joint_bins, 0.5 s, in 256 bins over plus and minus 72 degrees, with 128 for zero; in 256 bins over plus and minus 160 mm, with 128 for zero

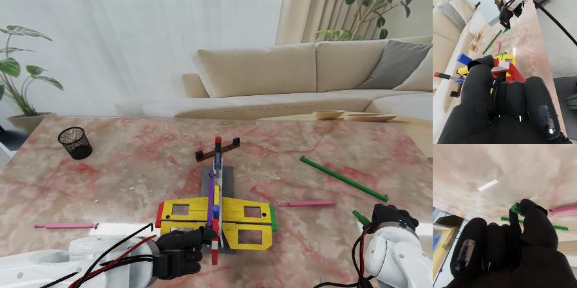R joints -110 -60 94 -99 -64 35 15, 382 -454 49, 42 23 -88, -47 88 1, 13, tips 6 -145 185, 13 -156 179, -26 -133 97, -14 -131 88, 7 -125 77. L joints 53 -34 -9 -132 -106 5 55, 290 -10 190, 34 -94 2, 2 -2 -100, 26, tips -43 131 192, -34 153 185, -41 124 94, -31 126 85, -12 122 85. Camera 96 -12 689, 68 -1 -73, 0 -100 1

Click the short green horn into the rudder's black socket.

116 131 125 111 126 123 130 0 128 128 128 128 128 128 128 128 128 128 128 128 128 128 128 128 128 128 128 128 128 128 36 128 128 128 128 128 128 128 128 128 128 128 128 128 128 128
